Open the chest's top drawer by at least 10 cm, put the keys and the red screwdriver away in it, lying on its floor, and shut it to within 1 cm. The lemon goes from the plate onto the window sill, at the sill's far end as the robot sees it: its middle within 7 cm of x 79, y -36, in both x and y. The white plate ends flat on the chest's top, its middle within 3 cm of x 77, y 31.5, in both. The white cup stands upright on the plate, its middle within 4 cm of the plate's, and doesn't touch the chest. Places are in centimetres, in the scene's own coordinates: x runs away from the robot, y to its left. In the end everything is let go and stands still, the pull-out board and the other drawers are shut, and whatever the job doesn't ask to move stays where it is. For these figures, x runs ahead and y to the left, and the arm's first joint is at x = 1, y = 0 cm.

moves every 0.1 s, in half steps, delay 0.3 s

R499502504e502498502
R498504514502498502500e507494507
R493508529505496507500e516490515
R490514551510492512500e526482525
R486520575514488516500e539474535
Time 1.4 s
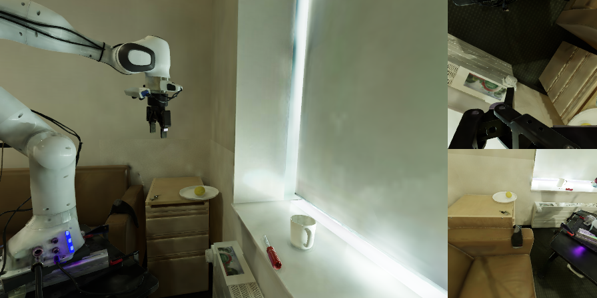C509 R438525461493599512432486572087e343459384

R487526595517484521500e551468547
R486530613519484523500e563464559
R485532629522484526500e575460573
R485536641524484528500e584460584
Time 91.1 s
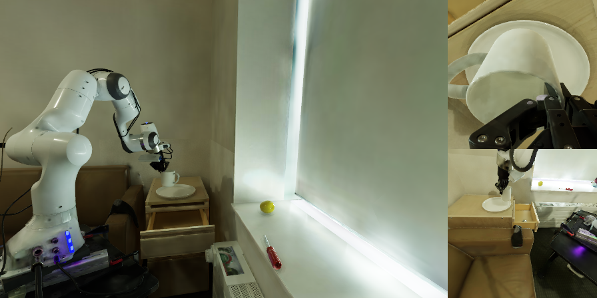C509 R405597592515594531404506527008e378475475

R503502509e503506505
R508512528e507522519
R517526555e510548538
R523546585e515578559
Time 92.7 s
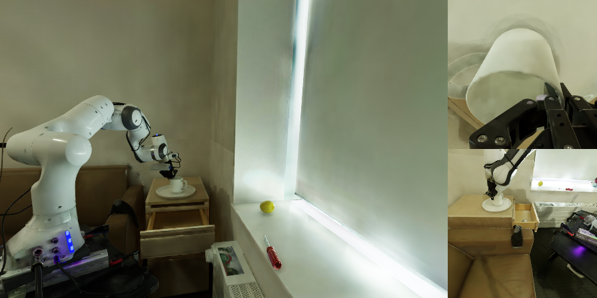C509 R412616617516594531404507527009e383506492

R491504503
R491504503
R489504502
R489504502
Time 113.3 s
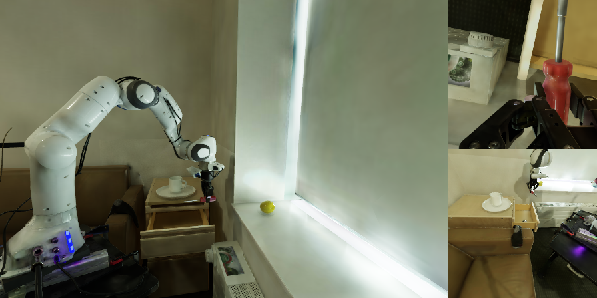C509 R476618538498600499453500588030e412484466

R454510549503460494490e476510522
R487504528503478496490e490508515
R508502515501490496490
R518500511
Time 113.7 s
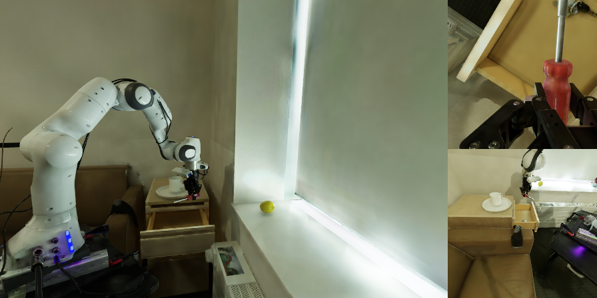C509 R456621551498600499424499565030e405485472

R518500513
R514500514
R512500516
R512500516
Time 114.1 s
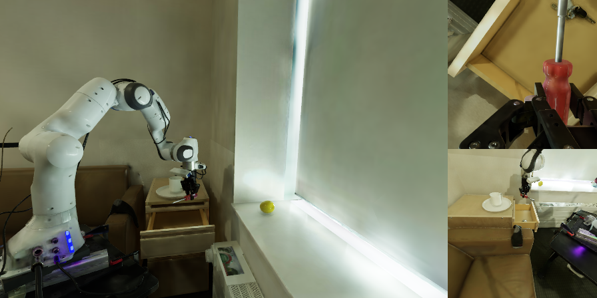C509 R454621552499600499420499560030e403485473

R512500516
R512500516
R512500516
R510500516
R508502511
R505502507
R504502503
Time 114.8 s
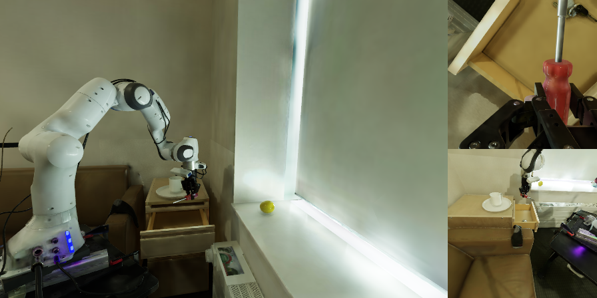C509 R455621553499600499420500560030e403485473

hold
hold
R500530498
R500560498
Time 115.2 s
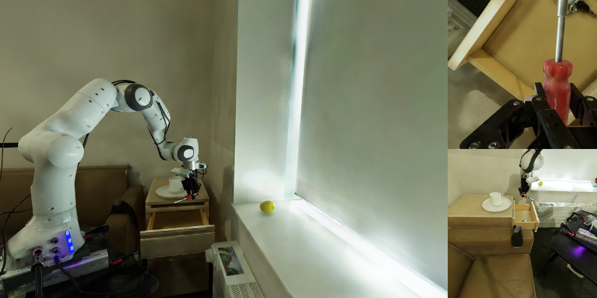C509 R456621554500600499420500560030e403486474

R500580500
R500598500
R502602502
R503596505
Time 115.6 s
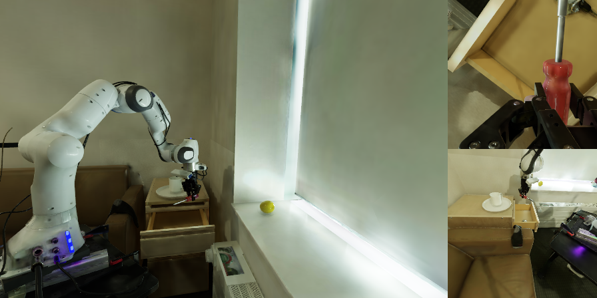C509 R456625554500600499420501560030e404488475

R503596507
R505596509
R503592509
R503594509
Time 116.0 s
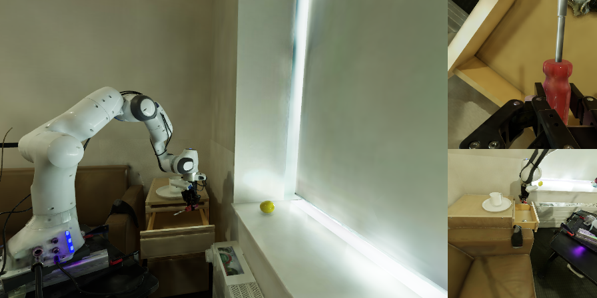C509 R456639553500600499420501559030e406497479

R503596509
R505594509
R504588511
R504580511
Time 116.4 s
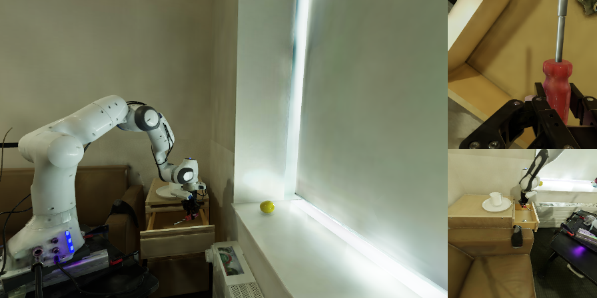C509 R456653553500600499419501559030e408507483

R504568511
R504554511
R502544511
R503528509
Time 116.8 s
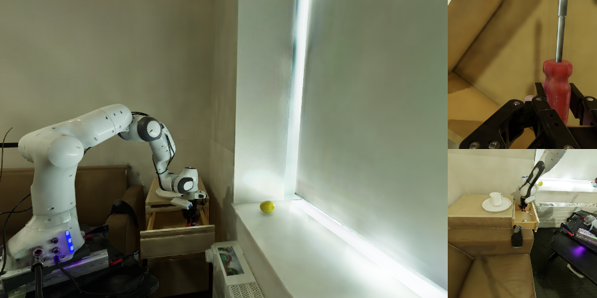C509 R456666553500600498419501559030e409518485

R503522509
R501520506
R501520504
R500522502
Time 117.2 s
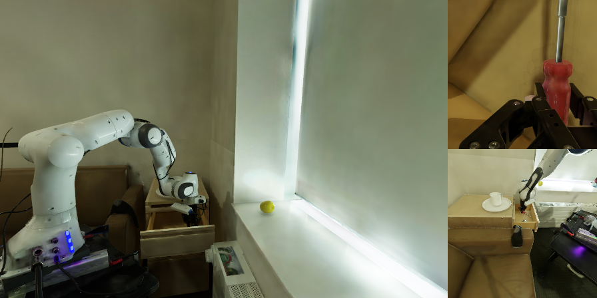C509 R456672553500600499419501559030e410525485

R500522502
R500520502
R499514504
R499508504
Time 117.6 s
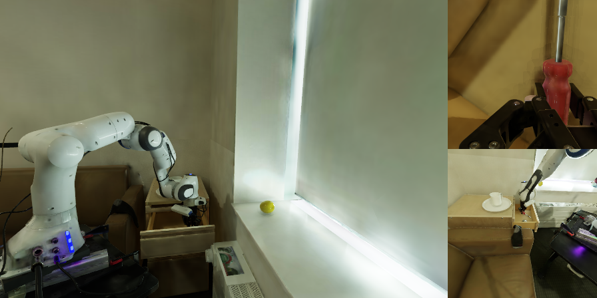C509 R456675554500600499419501559030e410527485

R499504504
hold
hold
hold
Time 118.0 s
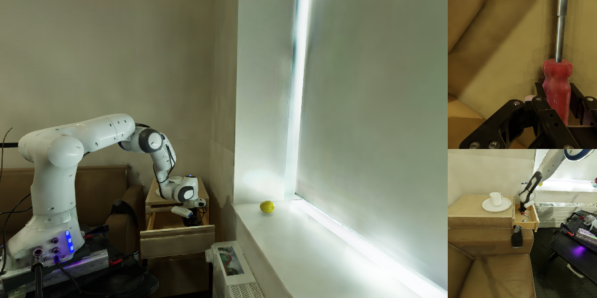C509 R456677554500600499419501559030e410529485

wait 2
R500500500502502500520
R500500500502502500520
R500500500502502502520
R498500498500502502514
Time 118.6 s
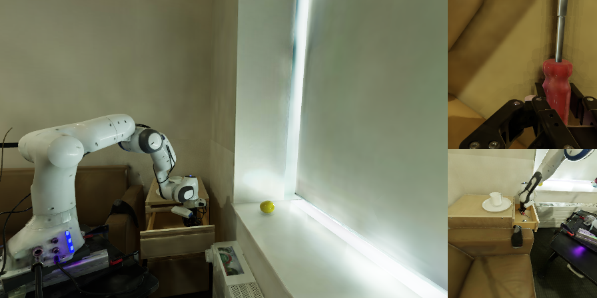C509 R456677554501600499419501559030e410530485

R498500498500502502505
hold
R496500497
R496502497
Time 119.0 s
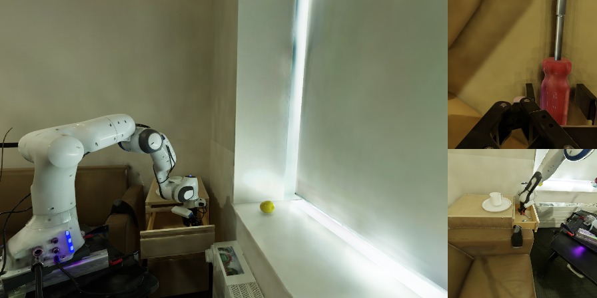C509 R456677554501600500419501559049e410529485

R497502495
R496502497
R496502497
R496502497
R496458497
R496414497
R497372495
R492342489
R484328473495502505500
R478326460495502505500
R470354434499492506500
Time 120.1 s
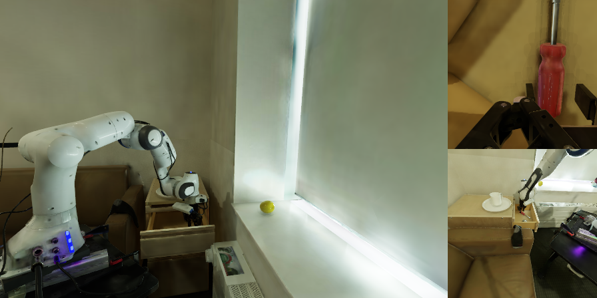C509 R458669558502600502419501559049e410524485

R463384413503482505500
R457426390510468504500
R455454379516458501500
R452472371519452497500
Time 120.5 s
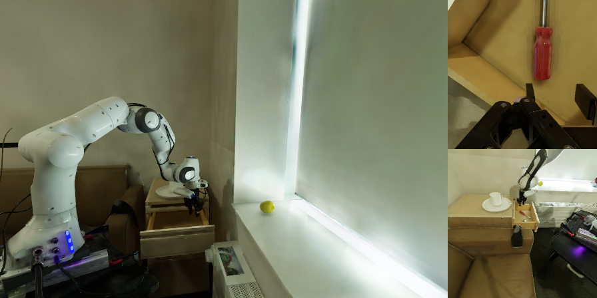C509 R459650559503600503419501559049e408508483

R452478369521450495500
R457476400515462496500
R458472406515460496500
R460470408517458497500
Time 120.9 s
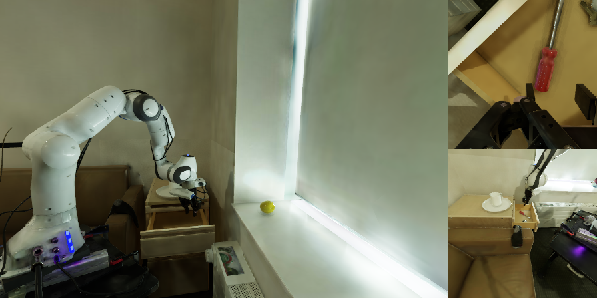C509 R456644545502599512410497543049e412494474

R465470429515466496500
R465472417517462497500
R466474411519458495500
R461476401521452493500
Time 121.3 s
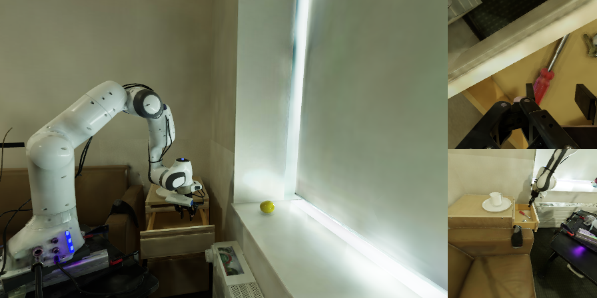C509 R452644533501598520404495526049e419490464

R461476390523450494500
R467478418517462495500
R467486430519462495500
R465496440521458495500
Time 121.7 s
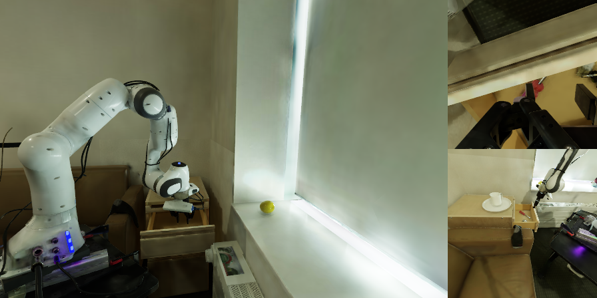C509 R450643524498596528401495510049e426489454

R464524450521462495500
R469552452519472497500
R475560468514480498500
R478574486510486500500
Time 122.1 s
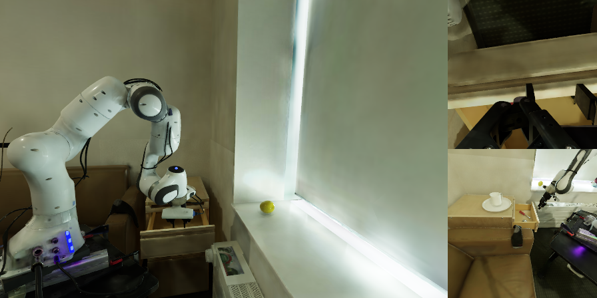C509 R447643510494593535401498489049e435490438

R487582504507490497500
R496590514505492497500
R500572514505494495500
R494558538505494495500
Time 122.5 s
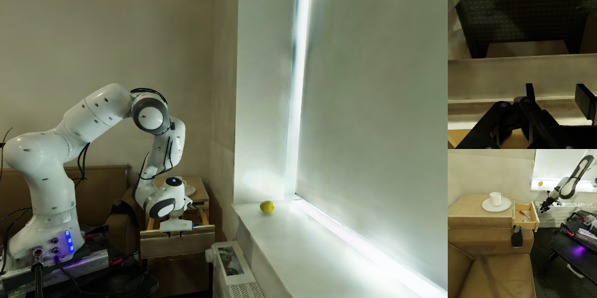C509 R443652503490591539402498481049e441499432

R491542557503494494500
R490526559503494496500
R493512556501496496500
R495504546
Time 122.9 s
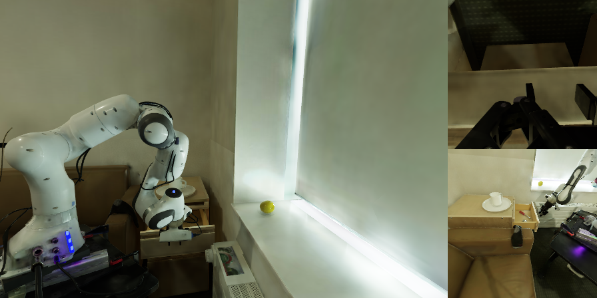C509 R442663505490591541402498480049e444510435

R496498540
R494496538
R492496537
R487496557
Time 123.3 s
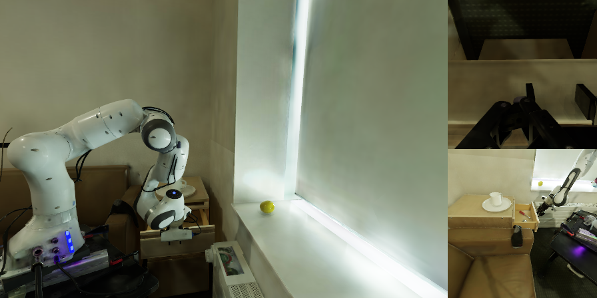C509 R441666512490591541403499478049e443513441

R481496578
R482496574
R477496594
R473496605
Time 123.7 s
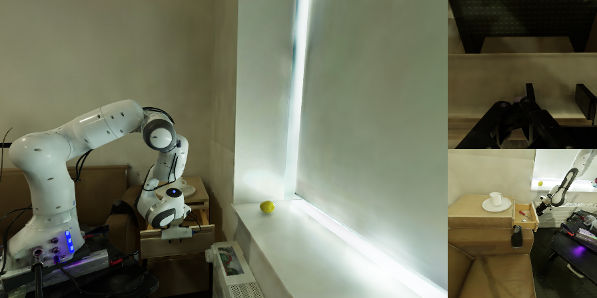C509 R441666516490591541402500478049e442514445

R478496586
R477496594
R476496597
R479496578
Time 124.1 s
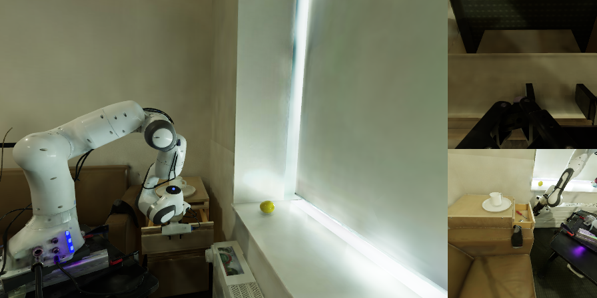C509 R438666526491591541402500478049e439514452

R478496588
R476496595
R479496578
R477496590
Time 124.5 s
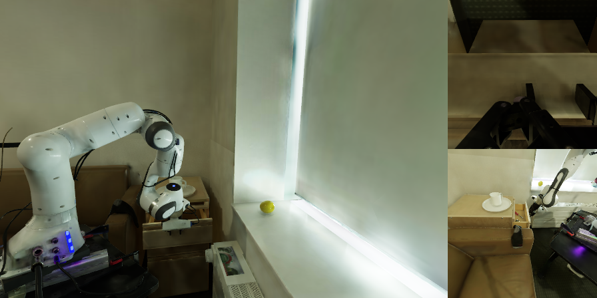C509 R436666536491591541403500478049e435516459

R476496597
R479496580
R478498586
R478498586
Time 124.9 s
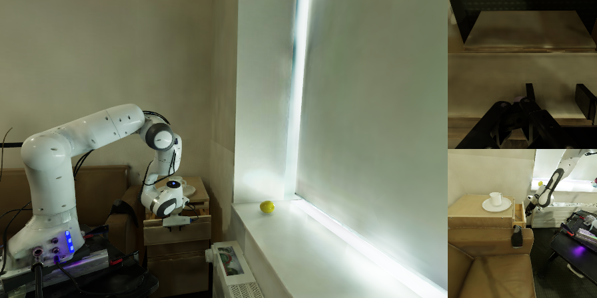C509 R434666546491591541403500478049e432517464

R479498580
R480498574
R483498566
R486498548
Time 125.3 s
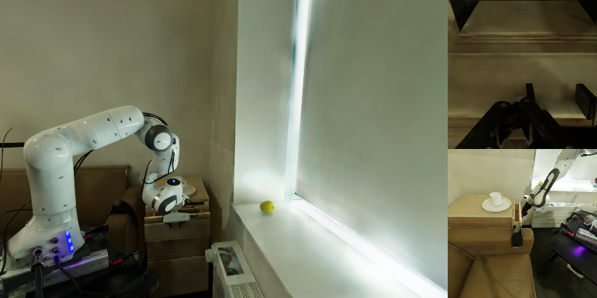C509 R432666555491591541403500477049e428519469

R487498542
R490498539
R490498537
R489496531
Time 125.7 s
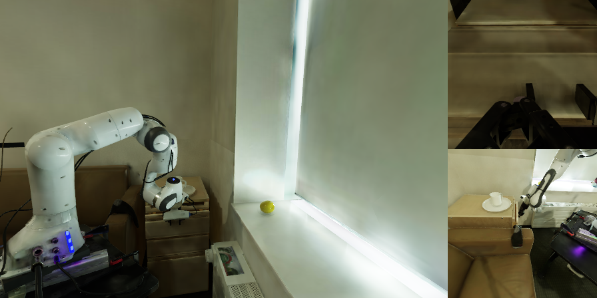C509 R430666563491591541403501478049e425521473

R489496533
R489496533
R488496535
R488496535
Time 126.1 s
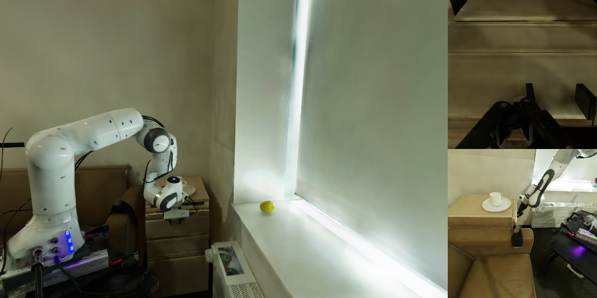C509 R430666565491591541403501477049e424522474

R489496531
R490496527
R491496521
R491496517
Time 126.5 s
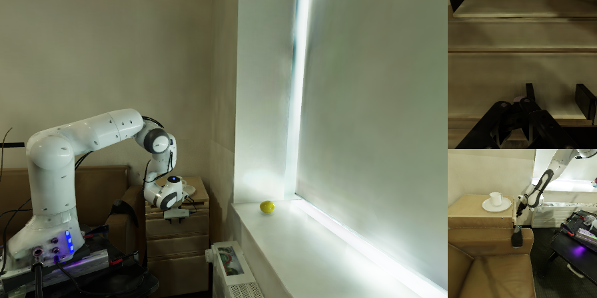C509 R429666568491591541403501477049e423522475

R492496515
R492496515
R492496515
R492496515
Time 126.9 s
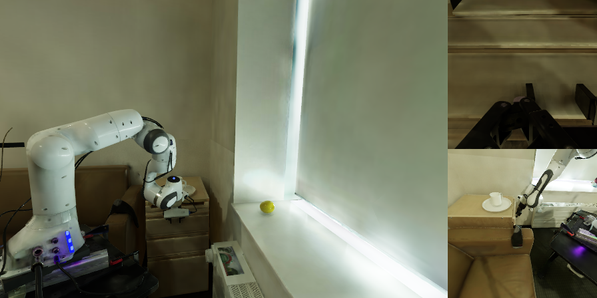C509 R429666569491591541403501478049e422523475

R494496513
R494496509
R495498503
hold
R498498502
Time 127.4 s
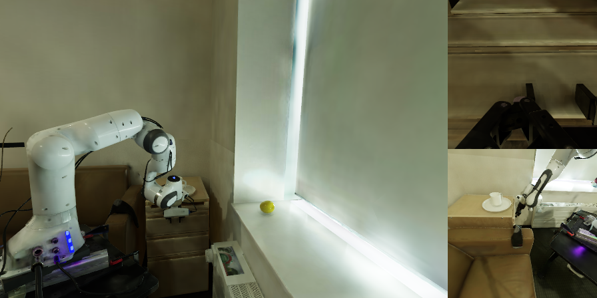C509 R428666570491591541402500478049e422523476

R498498502
R498498502
R498498502
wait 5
R504492474
R511488447
R515474421
R521460398
R525422384500498498520
R523386382500494498520
R514398403498492498535
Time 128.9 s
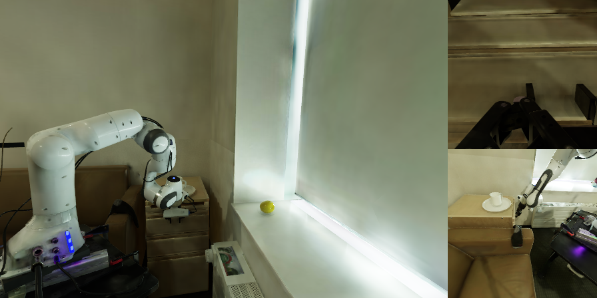C509 R428666569491591541402499479049e422523475

R509380404498492498526
R504372401496490497518
R498400413496490497509
R498432423494492497500
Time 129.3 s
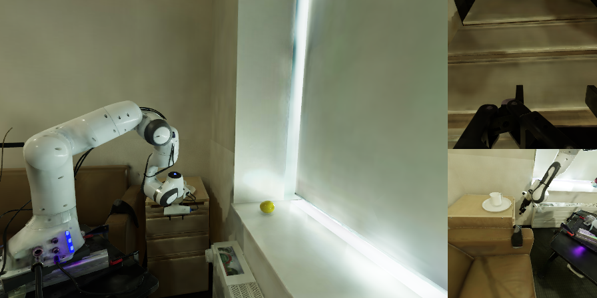C509 R433655559491590543402499482073e427511467

R495464432494492497500
R492486446494492497500
R493492454494492499500
R496492459496492497500
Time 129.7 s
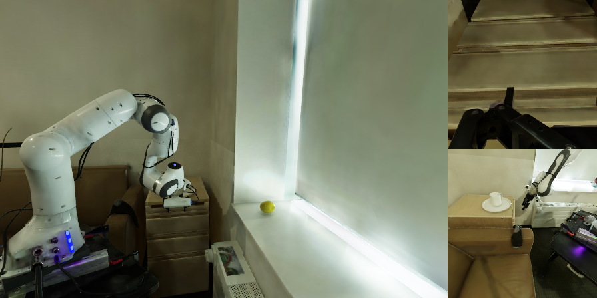C509 R434642554491590544402500481087e428500461

R500492462496494497500
R500490462496494497500
R502490462496494497500
R502490462496494497500
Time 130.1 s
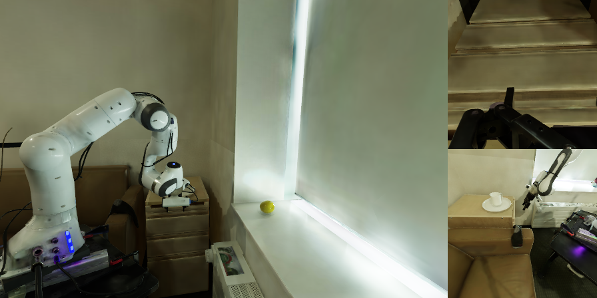C509 R433642552491590543402499481087e428498460

R502490462496494497500
R502490462496494497500
R502490462496494497500
R504490464496494497500
R504492472496494497500
R503496482
R499498492
R499500496
